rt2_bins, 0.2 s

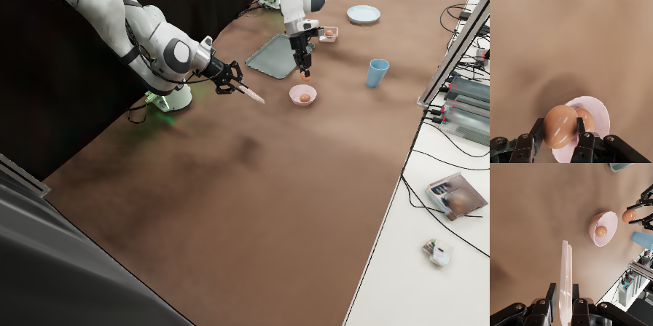R 367 -489 205, 57 42 -71, 25 73 63, 20. L 483 -168 95, 43 -24 -87, 67 -56 49, 41. Camera 853 -1124 863, -36 44 -82, 83 55 -8

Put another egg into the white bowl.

0 128 128 128 128 128 128 254 130 122 125 130 123 123 253
